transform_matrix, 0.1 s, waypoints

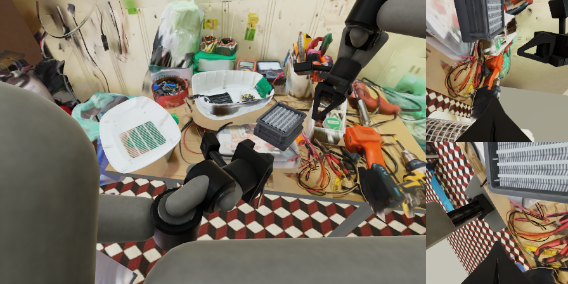R 465 -200 163, -40 43 -81, 55 -60 -59, 0. L 336 -55 162, 66 -69 -31, 18 -26 95, 0. Base. Camera 63 62 500, 69 -1 -73, -2 -100 -1
right matrix: 0.733 0.548 -0.402 0.465 0.680 -0.596 0.428 -0.200 -0.005 -0.587 -0.810 0.163; gripper: 0.000
left matrix: 0.733 0.177 0.657 0.336 0.678 -0.261 -0.687 -0.055 0.049 0.949 -0.311 0.162; gripper: 0.000
base: 0.000 0.000 0.000

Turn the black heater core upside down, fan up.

right matrix: 0.734 0.548 -0.401 0.465 0.679 -0.601 0.421 -0.200 -0.010 -0.581 -0.813 0.163
left matrix: 0.734 0.168 0.658 0.336 0.677 -0.258 -0.689 -0.055 0.053 0.951 -0.303 0.163
base: 0.014 -0.005 0.008
